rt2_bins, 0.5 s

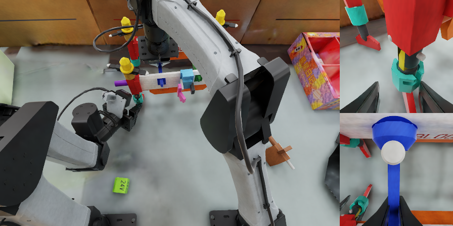R 448 29 152, 25 2 -97, 9 -100 0, 10. L 368 126 44, 81 -48 -33, -51 -86 -2, 49. Camera 80 6 553, 43 -1 -90, -3 -100 0

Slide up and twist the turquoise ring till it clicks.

0 128 128 128 128 128 128 255 131 127 131 126 123 121 126
